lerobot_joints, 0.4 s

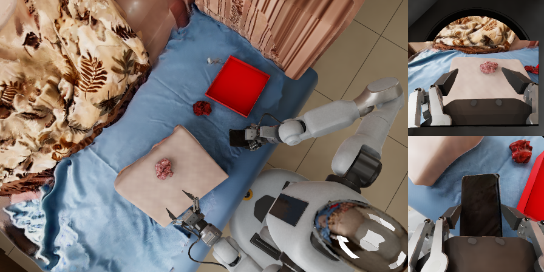R joints -71 21 -8 126 59 -34 23, 319 -200 82, 46 24 -85, 51 -86 4, 82. L joints 99 -73 -29 -129 -12 13 -3, 422 207 227, 95 -14 -27, -14 -99 2, 98. Camera 345 104 1517, 10 -14 -99, -83 -56 0
{"right_j1.pos": -71.2, "right_j2.pos": 21.2, "right_j3.pos": -8.5, "right_j4.pos": 126.2, "right_j5.pos": 59.4, "right_j6.pos": -34.0, "right_j7.pos": 23.4, "right_grip.pos": 83, "left_j1.pos": 99.0, "left_j2.pos": -73.0, "left_j3.pos": -29.1, "left_j4.pos": -128.6, "left_j5.pos": -12.4, "left_j6.pos": 13.0, "left_j7.pos": -2.5, "left_grip.pos": 100}

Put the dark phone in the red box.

{"right_j1.pos": -69.4, "right_j2.pos": 17.1, "right_j3.pos": -8.1, "right_j4.pos": 129.0, "right_j5.pos": 63.0, "right_j6.pos": -33.2, "right_j7.pos": 23.8, "right_grip.pos": 41, "left_j1.pos": 99.0, "left_j2.pos": -73.0, "left_j3.pos": -29.1, "left_j4.pos": -128.6, "left_j5.pos": -12.4, "left_j6.pos": 13.0, "left_j7.pos": -2.5, "left_grip.pos": 100}
